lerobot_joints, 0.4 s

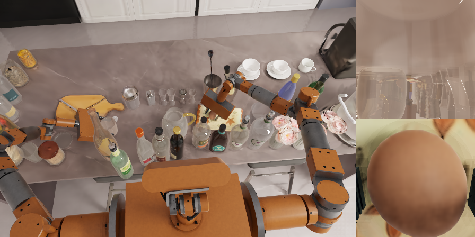R joints -21 73 4 -55 76 68 80, 586 -218 36, 10 11 -99, -66 -74 -15, 58. L joints 6 50 57 -62 -23 -53 135, 555 321 45, 13 -80 -58, 99 16 0, 86. Camera -100 28 1202, 50 -5 -86, -9 -100 0
{"right_j1.pos": -21.2, "right_j2.pos": 73.2, "right_j3.pos": 4.1, "right_j4.pos": -54.9, "right_j5.pos": 75.7, "right_j6.pos": 68.4, "right_j7.pos": 80.4, "right_grip.pos": 66, "left_j1.pos": 6.5, "left_j2.pos": 49.8, "left_j3.pos": 57.3, "left_j4.pos": -62.2, "left_j5.pos": -23.2, "left_j6.pos": -53.3, "left_j7.pos": 135.4, "left_grip.pos": 98}

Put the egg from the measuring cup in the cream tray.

{"right_j1.pos": -19.7, "right_j2.pos": 72.6, "right_j3.pos": 4.1, "right_j4.pos": -56.6, "right_j5.pos": 76.2, "right_j6.pos": 69.8, "right_j7.pos": 81.6, "right_grip.pos": 66, "left_j1.pos": 4.8, "left_j2.pos": 47.9, "left_j3.pos": 57.9, "left_j4.pos": -63.3, "left_j5.pos": -22.0, "left_j6.pos": -54.0, "left_j7.pos": 135.0, "left_grip.pos": 100}
